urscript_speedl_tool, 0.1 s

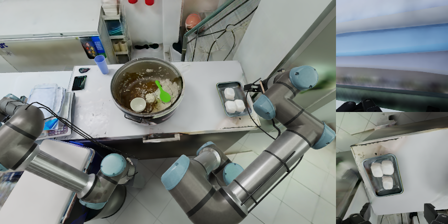R 441 659 477, 5 88 47, -100 0 9, 87. L -972 1018 496, 8 91 40, 13 39 -91, 67. Camera 1090, 2 88 47, 100 -2 0

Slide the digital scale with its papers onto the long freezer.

speedl(in_tool([0.000, 0.000, 0.000, 0.00, 0.00, 0.00]), a=5) # right
rq_move(1) # right
speedl(in_tool([0.056, -0.013, 0.015, -0.01, 0.03, 0.05]), a=5) # left
rq_move(63) # left
